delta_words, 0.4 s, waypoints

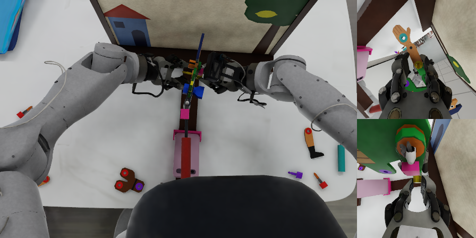R 69 904 280, -82 54 19, 23 -1 97, 19. L 31 918 290, 86 50 6, 24 -51 82, 35. Camera 1072, 0 99 17, 100 0 0

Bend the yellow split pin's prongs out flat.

R right 0 close 19 L left 33 up 21 away 2 tipaway 12 cw 1 tipright 3 open 1
